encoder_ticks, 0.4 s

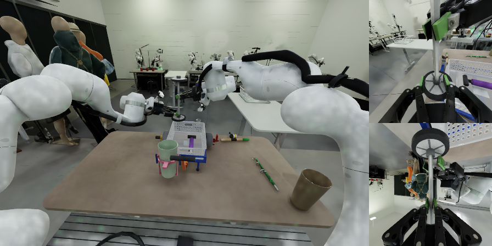R joints 8 33 25 -77 67 146 88, 736 56 316, 34 88 -34, -93 36 0, 13. L joints 11 33 -31 -92 -78 137 116, 738 71 197, 33 -90 -30, -94 -34 1, 55. Camera -102 -27 571, 88 4 -47, 6 -100 1
2144,2419,2329,1167,2813,3714,3054,13,2172,2424,1694,998,1156,3611,3371,55

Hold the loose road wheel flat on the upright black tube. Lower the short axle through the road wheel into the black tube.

2140,2428,2334,1157,2830,3721,3026,0,2230,2321,1694,913,1145,3554,3356,55
